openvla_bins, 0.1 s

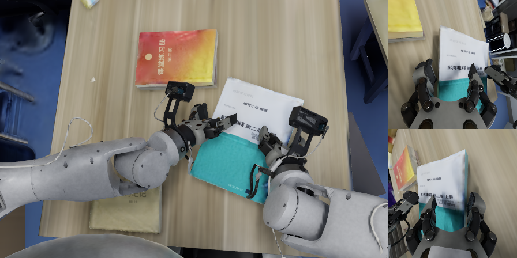R 195 16 769, 7 -54 84, 90 39 17, 76. L 65 -33 809, 70 -43 58, 68 15 -71, 78. Camera 851, -24 -22 -94

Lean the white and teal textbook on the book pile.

128 128 129 127 128 128 159 128 128 128 129 128 128 162
